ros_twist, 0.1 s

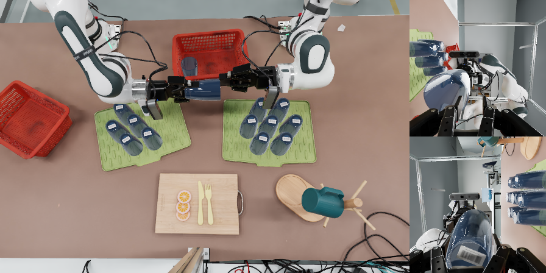R 428 17 288, 0 100 3, -1 3 -100, 68. L 419 100 334, 2 -100 -2, 1 -2 100, 37. Camera 891 64 1040, -35 -3 -93, 0 100 -3

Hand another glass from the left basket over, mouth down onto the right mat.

right_twist: {linear: {x: -0.002, y: -0.135, z: -0.021}, angular: {x: -0.08, y: -0.02, z: 0.05}}
right_gripper: {position: 0.027}
left_twist: {linear: {x: -0.104, y: -0.012, z: -0.051}, angular: {x: 0.35, y: -0.24, z: -0.24}}
left_gripper: {position: 0.036}
